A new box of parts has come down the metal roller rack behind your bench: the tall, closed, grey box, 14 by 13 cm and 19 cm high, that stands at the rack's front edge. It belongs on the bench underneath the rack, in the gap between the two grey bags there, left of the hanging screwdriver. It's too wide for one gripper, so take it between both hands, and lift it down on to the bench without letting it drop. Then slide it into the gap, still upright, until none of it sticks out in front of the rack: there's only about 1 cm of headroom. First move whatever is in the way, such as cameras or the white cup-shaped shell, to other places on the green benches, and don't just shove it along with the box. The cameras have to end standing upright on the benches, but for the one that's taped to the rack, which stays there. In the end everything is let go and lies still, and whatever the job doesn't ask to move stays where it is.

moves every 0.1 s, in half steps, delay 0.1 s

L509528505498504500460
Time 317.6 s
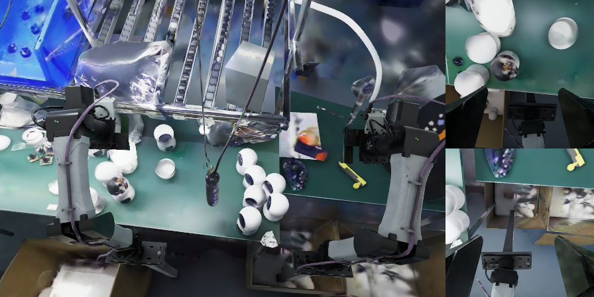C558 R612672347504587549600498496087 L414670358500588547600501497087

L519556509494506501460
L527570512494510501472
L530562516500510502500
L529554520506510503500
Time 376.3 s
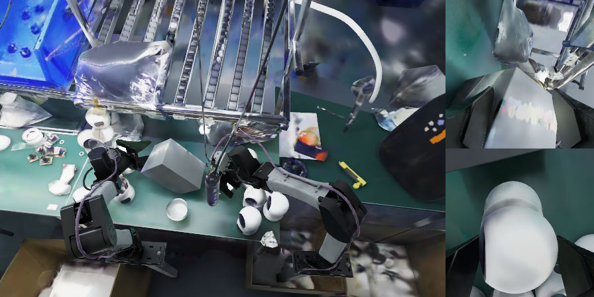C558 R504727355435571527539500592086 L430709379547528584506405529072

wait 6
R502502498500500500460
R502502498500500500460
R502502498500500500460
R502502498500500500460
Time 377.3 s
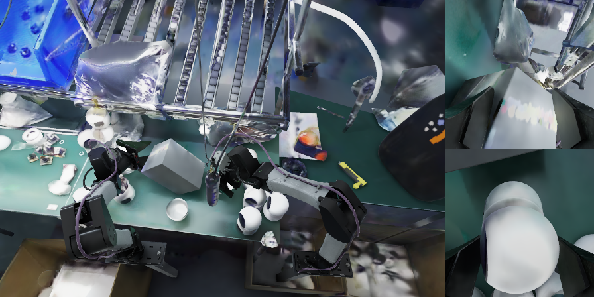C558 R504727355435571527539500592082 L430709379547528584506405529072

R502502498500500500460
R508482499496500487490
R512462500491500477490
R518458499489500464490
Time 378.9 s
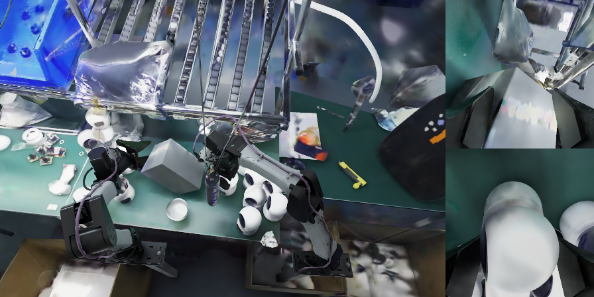C558 R508725357479597511541498591082 L430709379547528584506405529072

R522520485497494490490
R520520487497494490490
R515514492499494492490
R511512495501494494490
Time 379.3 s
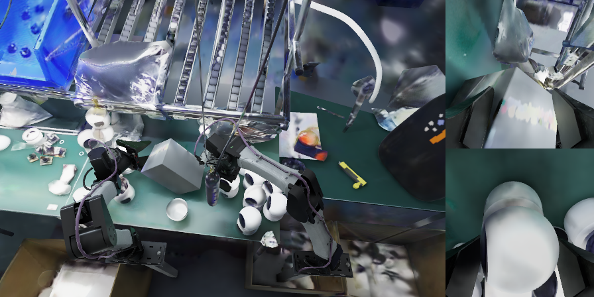C558 R510728355482598509541499591082 L430709379547528584506405529072

R511514493501494494490
R513514492501494492490
R513510492501494492490
R513510492501494492490
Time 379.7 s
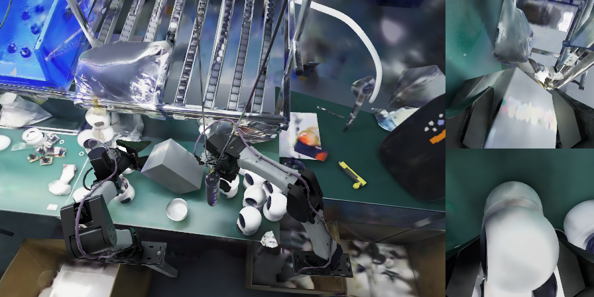C558 R510729356481598510541499591082 L430709379547528584506405529072

R513510492499494494490
R515510492499494494490
R513510492499494494490
R513508494499496494490
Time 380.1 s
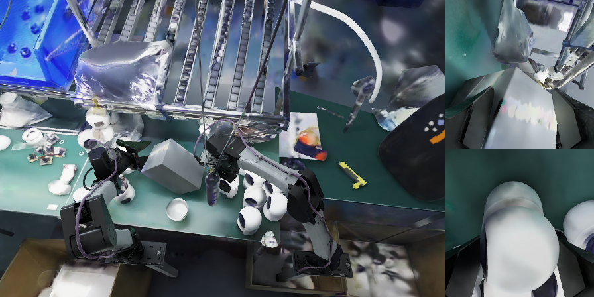C558 R510729356481598511540498592082 L430709379547528584506405529072

R513508494497498493490
R513508494497500493490
R511508493497500493490
R511508493497500495490
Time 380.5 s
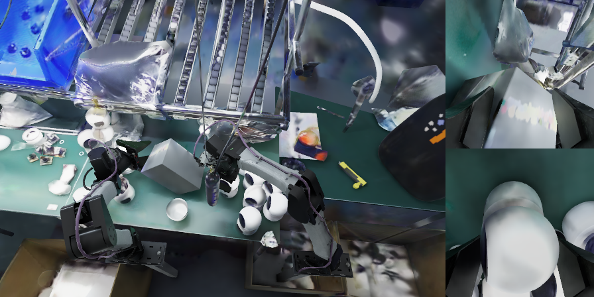C558 R510729355481598511538497592082 L430709379547528584506405529072

R511508495
R511508495
R509506495497502495490
R509506495497502495490
R509506495497502495490
R508506497
R507506497
R507506497
R507506497
R507506497
R507506497
R505506497
R505506497
R505506497
R507506497
R507506497496502497514
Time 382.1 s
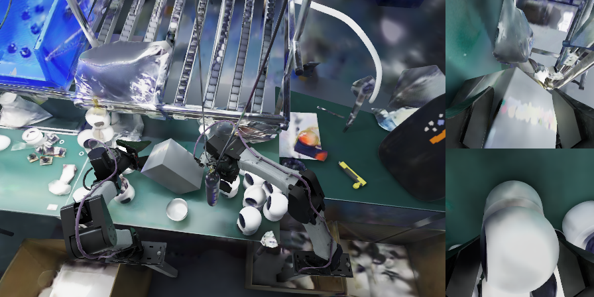C558 R510729355481598511538497593082 L430709379547528584506405529072

R505506497496502497506
R505504497498500498505
R496496499
R491486505
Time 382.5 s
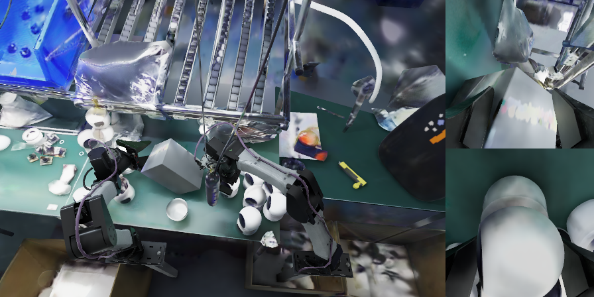C558 R512731354485599509538498593086 L430709379547528584506405529072

R489484507503500507500
R496442501506500513500
R500400498507500519500
R503362496510500526500
R499330494514500532500
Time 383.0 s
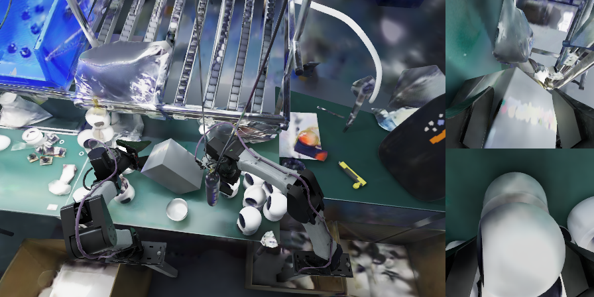C558 R513729353485599509538497593086 L430709379547528584506405529072

R494356499514500532500
R473378502513498536500
R455402506511498538500
R429418514512498544460
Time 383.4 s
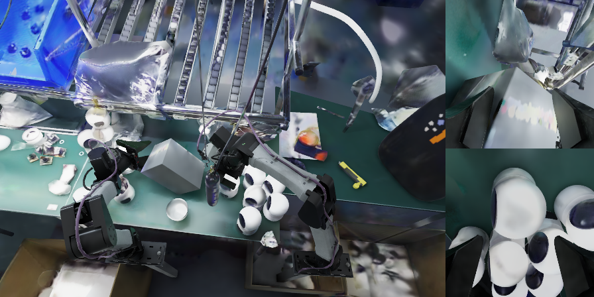C558 R512712354474595515538496592086 L430709379547528584506405529072

R410422520513498550460
R406432521515498549460
R393434527517498553460
R380436532520498557460
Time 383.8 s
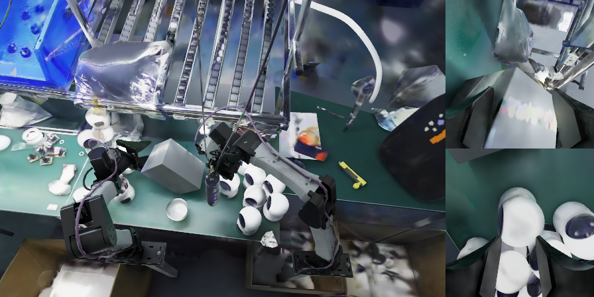C558 R505707356462591518539498592032 L430709379547528584506405529072

R391442525517498551478
R391452525517496551500
R398462524516496547500
R400470524514496544500
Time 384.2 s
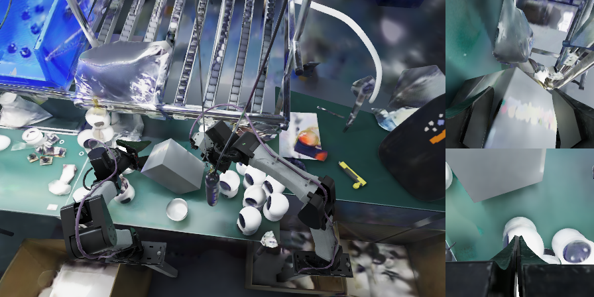C558 R494704359448582524539498592000 L430709379547528584506405529072

R419474517511498536500
R423478515509496534500
R432484513508496529500
R434486513506496529500
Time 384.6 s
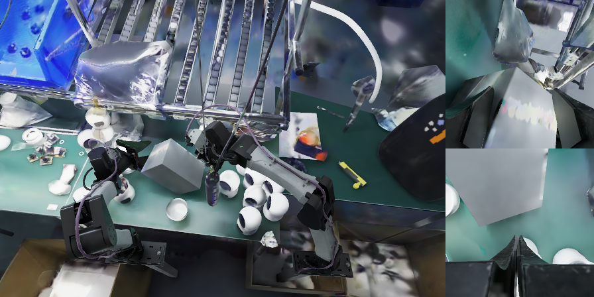C558 R487702362440575528540498592000 L430709379547528584506405529072

R438488511506496527500
R440486508507496525500
R442484508507496525500
R443484506507496525500
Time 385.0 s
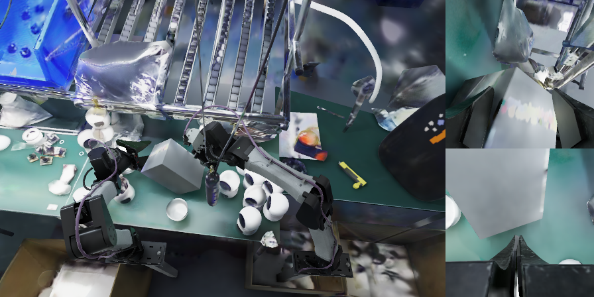C558 R483703363436571529540498592000 L430709379547528584506405529072

R444484508505496525500
R449484507505494523500
R455484504503494521500
R461480503503494519500
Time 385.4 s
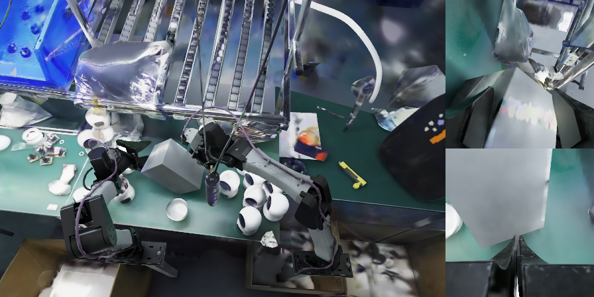C558 R479703364433568530540499592000 L430709379547528584506405529072

R464480501504496517500
R465480501504496517500
R465480501504496517500
R469482502504496515500
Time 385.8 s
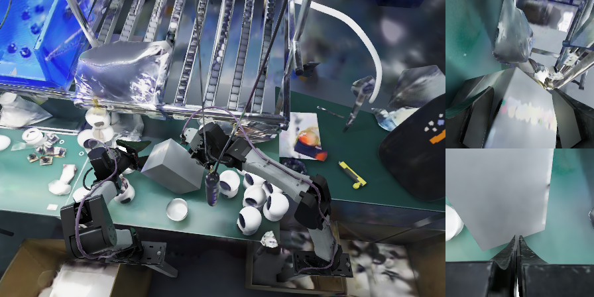C558 R478703364432567530540499592000 L430709379547528584506405529072

R475486503505496511500
R485492504503498507500
R493494503
R498496502
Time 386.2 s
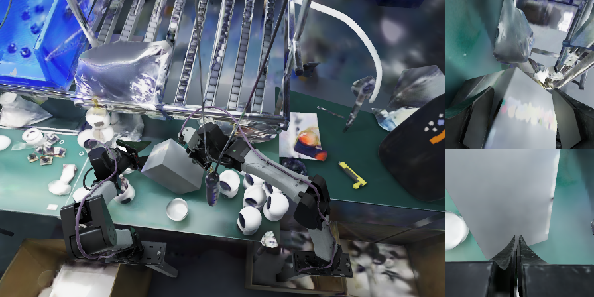C558 R475702364428563530538500592000 L430709379547528584506405529072

R500496502
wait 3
L510492501500500502500
L520484501498498502500
L529476498
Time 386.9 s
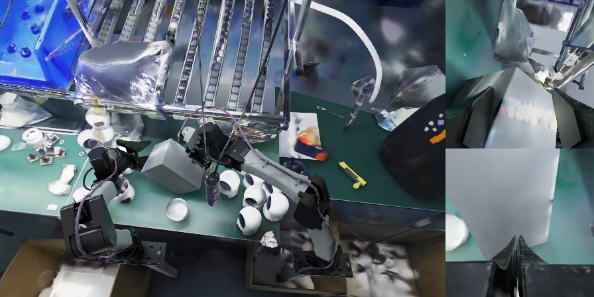C558 R475701364428562530538500592000 L430709379547529584506405529072

L533466495
L529460494498498502500
R502496500 L527464496496498501500
R510474497503500505500 L527468498494500501500
